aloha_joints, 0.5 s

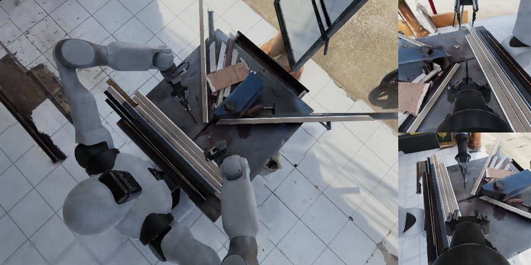R joints -88 -58 56 122 103 -21 -28, 369 -51 146, 12 46 -88, 97 -26 0, 59. L joints 107 43 -47 -96 -65 -14 53, 421 187 72, -11 -58 -81, -98 19 -1, 9. Camera 222 -126 1219, 13 15 -98, 74 -67 0
[1.864, 0.747, -0.826, -1.674, -1.127, -0.241, 0.929, 0.10, -1.541, -1.012, 0.971, 2.134, 1.796, -0.363, -0.487, 0.66]

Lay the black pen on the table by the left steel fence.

[1.871, 0.718, -0.801, -1.608, -1.113, -0.281, 0.979, 0.00, -1.532, -1.025, 0.953, 2.134, 1.801, -0.348, -0.495, 0.67]
